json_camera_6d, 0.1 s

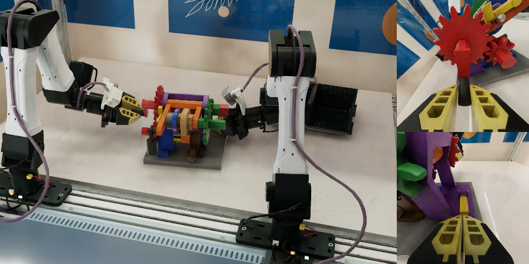R 47 -19 1409, -94 18 30, 18 -50 85, 0. L -164 -53 1388, 97 20 10, -14 88 -45, 17. Camera 756, 0 -85 -52
{"right": {"position": [0.047, -0.019, 1.409], "rotation": [-0.304, -0.845, -0.439, 0.177, -0.503, 0.846], "gripper": 0.000}, "left": {"position": [-0.164, -0.053, 1.388], "rotation": [0.179, -0.422, -0.889, -0.135, 0.884, -0.447], "gripper": 0.017}}

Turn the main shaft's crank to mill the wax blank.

{"right": {"position": [0.044, -0.020, 1.407], "rotation": [-0.296, -0.844, -0.447, 0.168, -0.507, 0.845], "gripper": 0.000}, "left": {"position": [-0.164, -0.053, 1.388], "rotation": [0.178, -0.422, -0.889, -0.135, 0.885, -0.447], "gripper": 0.000}}
